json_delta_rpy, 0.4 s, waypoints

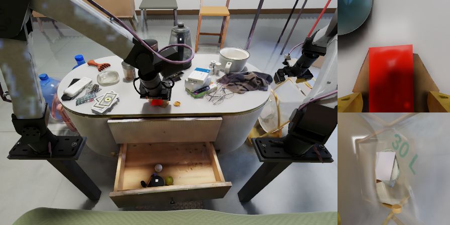R 447 -626 410, 29 -10 -95, -1 -99 10, 94. L 210 44 498, 48 -7 -87, -13 -99 1, 55. Camera -276 -8 900, 71 1 -71, 1 -100 0

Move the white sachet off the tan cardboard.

{"right": {"position": {"x": 0.0, "y": 0.1, "z": 0.1}, "rotation": {"roll": 0.0, "pitch": 0.1, "yaw": 0.0}}, "left": {"position": {"x": 5.2, "y": 0.0, "z": -13.4}, "rotation": {"roll": 1.0, "pitch": 0.2, "yaw": -0.6}}}
